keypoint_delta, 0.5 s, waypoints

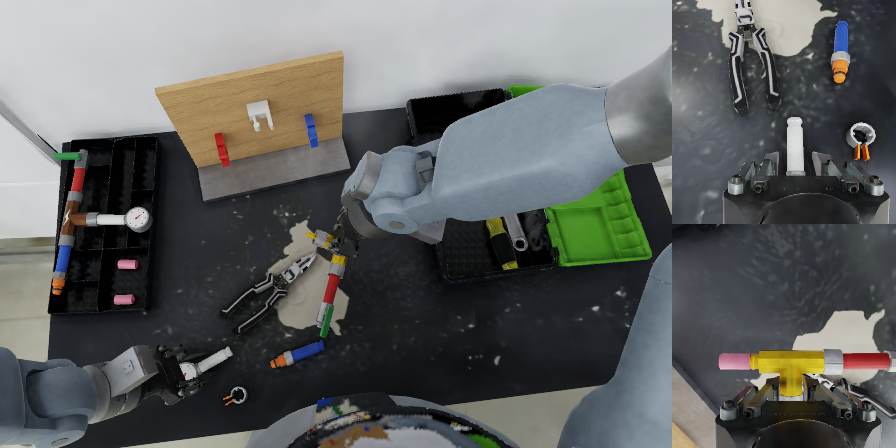R -6 841 269, -30 95 8, -26 -1 -96, 24. L -227 925 73, 40 89 23, 49 0 -87, 38. Camera 940, 0 94 34, 100 0 0

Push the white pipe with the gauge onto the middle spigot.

R500500500494500477506500523 L499501500483499535519499469
